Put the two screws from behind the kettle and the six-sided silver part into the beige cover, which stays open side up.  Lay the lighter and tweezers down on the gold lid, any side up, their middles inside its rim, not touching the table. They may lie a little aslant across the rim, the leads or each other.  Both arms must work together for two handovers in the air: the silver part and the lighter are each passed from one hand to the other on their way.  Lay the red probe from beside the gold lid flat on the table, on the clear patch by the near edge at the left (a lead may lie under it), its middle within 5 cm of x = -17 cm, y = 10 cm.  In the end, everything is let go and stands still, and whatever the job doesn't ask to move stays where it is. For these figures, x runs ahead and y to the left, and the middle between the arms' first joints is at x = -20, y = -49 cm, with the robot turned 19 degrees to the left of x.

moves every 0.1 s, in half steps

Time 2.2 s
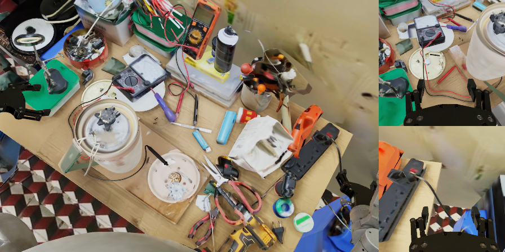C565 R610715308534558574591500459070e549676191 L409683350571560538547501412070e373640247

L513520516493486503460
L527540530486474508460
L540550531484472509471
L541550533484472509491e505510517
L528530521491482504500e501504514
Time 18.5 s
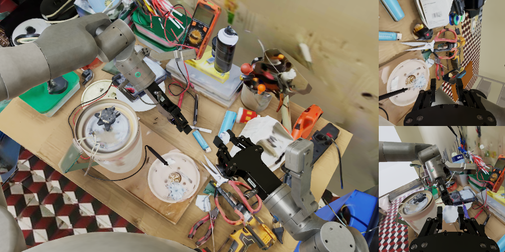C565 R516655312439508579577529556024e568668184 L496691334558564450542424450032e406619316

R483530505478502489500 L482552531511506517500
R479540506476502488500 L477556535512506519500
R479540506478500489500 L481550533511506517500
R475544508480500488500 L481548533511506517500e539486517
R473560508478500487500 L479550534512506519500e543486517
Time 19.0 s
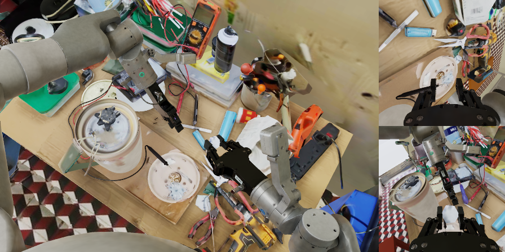C565 R511667314443531576581532549024e567669190 L490704342544577454550437441032e414619320

R473560508478500487500 L479546534512506519500
R476560510481500486500 L482540531513506516500
R471562509481500486500 L481540529513506516500
R471568509481500486500 L481540527513506516500
R479542506488500492500 L490528517508504510500
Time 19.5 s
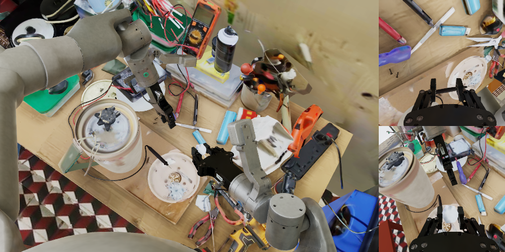C565 R505682316448549569585530543024e563671198 L485714349530587461555451432032e422618322

R481546506487500490500 L487526516509504512500e524490506
R479560506485500484500 L480532519510504515500e526488507
R472570507483498483500 L477530524513506516500
R481544506489498489500e498494529 L490518517508504510500
R484544504490496487500e504490533 L486516514511504511500
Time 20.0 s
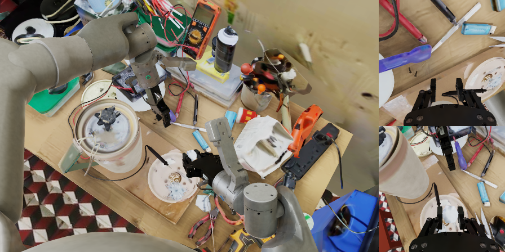C565 R500696317454563563588525540024e559671205 L480720353518593468558464427032e426617323

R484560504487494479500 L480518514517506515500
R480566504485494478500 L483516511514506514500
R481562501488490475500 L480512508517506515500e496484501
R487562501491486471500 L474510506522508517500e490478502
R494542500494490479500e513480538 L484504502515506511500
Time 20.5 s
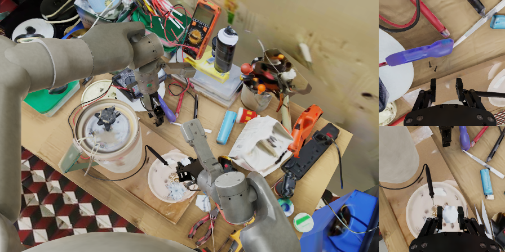C565 R497712317464577552589511545024e558668214 L474724356503598483557484420032e425615323

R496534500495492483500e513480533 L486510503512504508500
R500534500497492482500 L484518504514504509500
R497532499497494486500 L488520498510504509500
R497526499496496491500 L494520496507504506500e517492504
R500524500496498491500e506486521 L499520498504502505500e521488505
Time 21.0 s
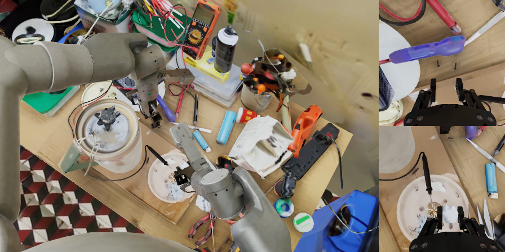C565 R496719316471583548587503549024e559665220 L471728357495600492556496417032e425615323

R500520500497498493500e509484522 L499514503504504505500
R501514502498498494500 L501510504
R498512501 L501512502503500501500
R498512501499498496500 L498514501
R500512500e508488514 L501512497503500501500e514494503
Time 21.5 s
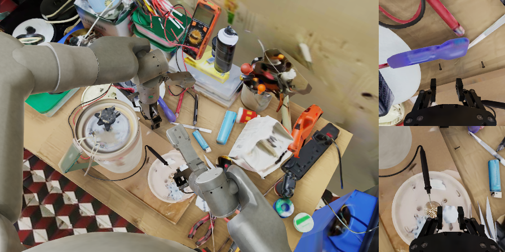C565 R496723316473585546587501550024e560663223 L470731357493600494555499417032e427615323

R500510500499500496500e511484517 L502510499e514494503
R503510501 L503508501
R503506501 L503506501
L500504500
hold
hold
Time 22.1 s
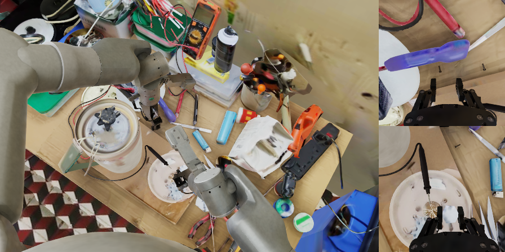C565 R496724316474585545587500550024e561662225 L471732357493600495555499417032e429615324

R501496491 L506498510504490500481
R502494482 L513494521511478500481
R500498485 L512494515508484499486
R501508491e512490504 L511504511506488498500
R500512496e514486509 L511510511504486499500
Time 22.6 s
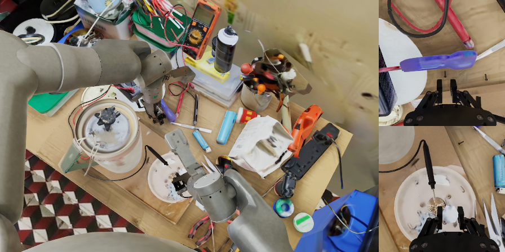C565 R496724314474585545587500550024e563661223 L472731361493600500565504425013e429616323

R506512498 L509510512504490499500
R504510500 L507512506
R502510499 L504512500e515498500
R502510499 L504512499e516498502
R502508499e508488510 L501508502
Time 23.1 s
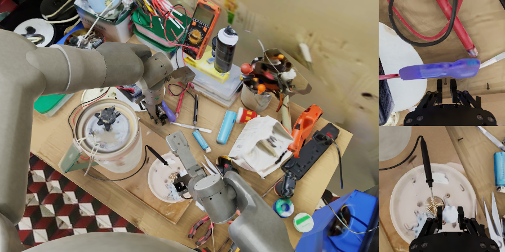C565 R496727313474585545587500550024e564660224 L473734361494600501568505426013e431617324

R500506500e511486513 L501508504
R505502502 L503510501
L500512500
L499508498
L499504498
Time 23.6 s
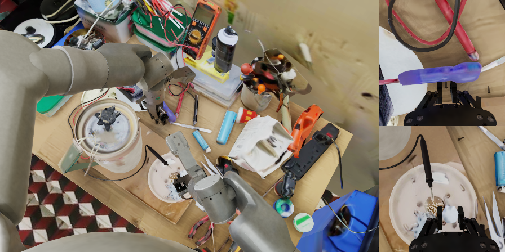C565 R497727314474585545587500550024e565659226 L474735362494600501568505427013e432617324

L499504498
L499504498
L499504498
L499504498
L499504498
L499504498
L499504498
L499504498
L499504498
L499504498
L499504498
R500500500500500500514 L499504498501498502493
R500500500500500500509 L499504498501498502493
R500500500500500500506 L501504497
hold
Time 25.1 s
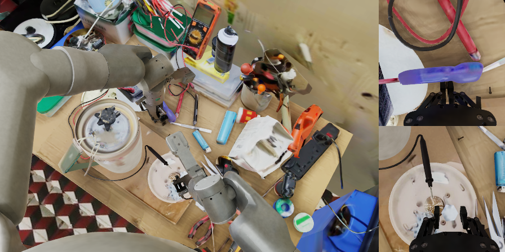C565 R497727314474585545587500550033e565659226 L473735362493600501568506427003e432617324

hold
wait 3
R501490497 L504492499
R504480494 L504482500
R509462494 L506464500
R512452493 L508450503
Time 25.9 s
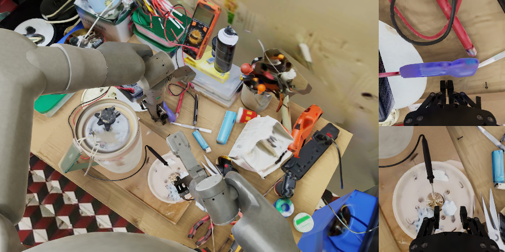C565 R498723312474586545587500550033e567658225 L474732361493600501568506427003e431616324

R510466498e520484503 L508464503
R504486500e514486507 L506484504
R503498503 L500496500
hold
L500496500
L501496502
L501496502
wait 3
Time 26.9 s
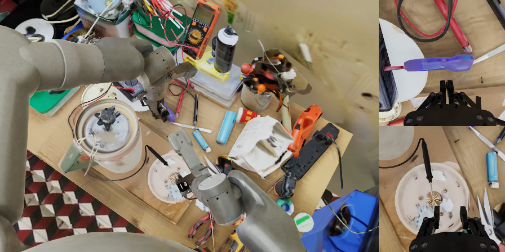C565 R499720312474585545587500550033e570656225 L475729361493600501568506427003e430613324

hold
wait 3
R523476499501500502500 L515480483499504498500
R546452497503498503500 L529460469499508498500
R568452508508498503500 L541464458499512496500
R572464514510498504500 L544480453499512496500
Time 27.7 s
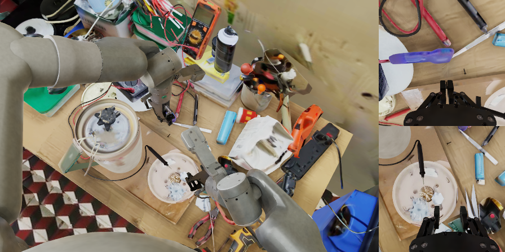C565 R507713312471583547586501551033e577652222 L480723355495600501564504423003e429610324

R578470517510500504500e561450480 L544492448499512496500
R551482510e541462490 L530496467501508497500
R548480507504500500500 L536498466499508498500
R545474506506498504500 L548498457499510496500
R562470510507500502500 L559500449498512494500
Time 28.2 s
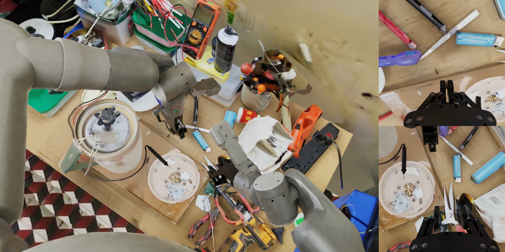C565 R520707314467579552585501552033e587643218 L490722345498600500558502419003e431609324

R558472509507498502500 L538498440499510496500
R553474509507498502500 L521498429499508498500
R543482506504500500500 L509498442499508498500
R522492502 L497498449500506500500
R507498502 L488498449500504500500
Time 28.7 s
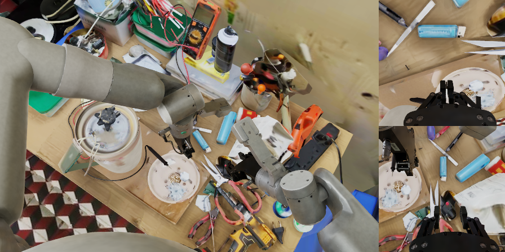C565 R528702316466577554585500553033e592639214 L494721330500600500553500415003e431609324

L490500459
L491508471500504500500
L490516474
L490516474
L491520482
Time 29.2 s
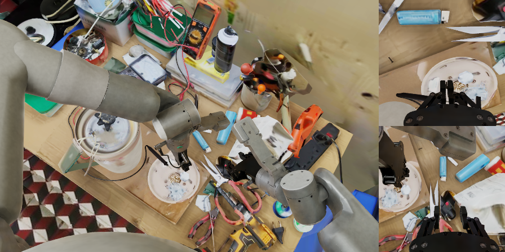C565 R529702316466577554585500553033e592639214 L493723323500600500551500414003e430610324

L494520490e493524498
L494522490500502500500e493524498
L496518491
L498514494
L497514497
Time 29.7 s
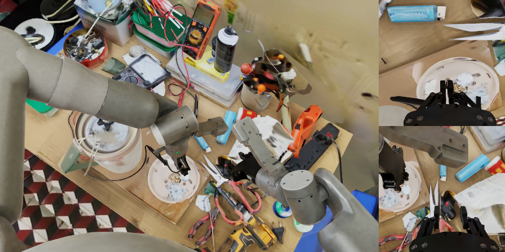C565 R529702316466577554585500553033e592639214 L492726322501600500551500414003e429613324

L497514499
L497516499
L497514499
L497510497
L497506499
